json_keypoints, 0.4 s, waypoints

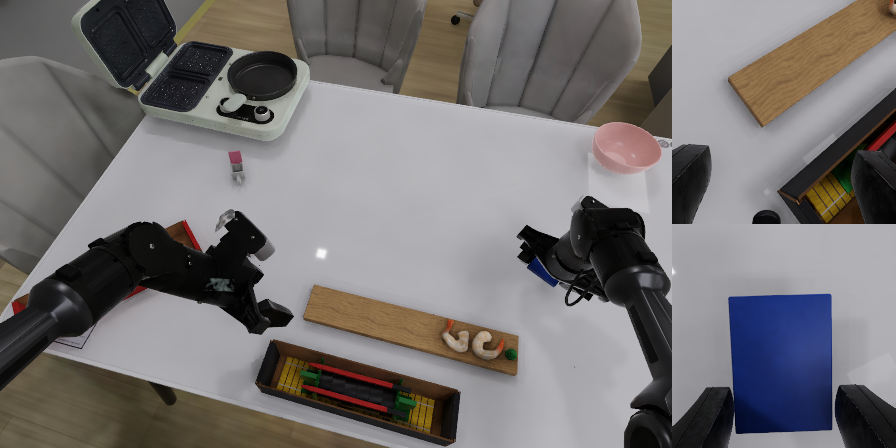R 502 -278 63, 29 -11 -95, -51 -86 -6, 52. L 320 148 141, 26 -51 -82, -66 -71 23, 69. Camera 105 -3 695, 54 12 -83, 22 -97 0
{"right": {"points": [466.8, -264.8, 177.4, 520.3, -246.8, 65.5, 483.0, -308.8, 61.1]}, "left": {"points": [289.0, 209.1, 239.5, 290.7, 116.2, 151.5, 349.9, 179.6, 130.9]}}

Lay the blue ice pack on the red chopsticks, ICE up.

{"right": {"points": [423.5, -218.7, 230.6, 466.8, -164.4, 127.1, 430.5, -217.0, 106.2]}, "left": {"points": [298.7, 190.1, 254.3, 312.1, 71.9, 204.3, 334.1, 139.0, 141.3]}}
